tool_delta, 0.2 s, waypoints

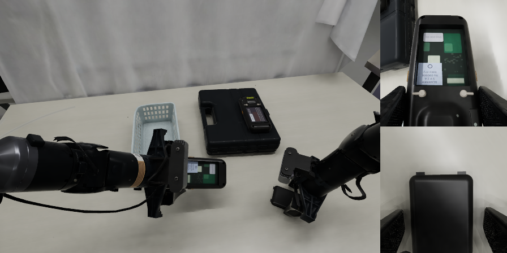R 250 502 277, -22 97 12, 43 -2 90, 74. L -22 403 282, 55 70 46, -4 57 -82, 69. Camera 516, 0 69 73, 100 0 0

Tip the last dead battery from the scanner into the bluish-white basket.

R500500500500500500499 L519526515488516481488
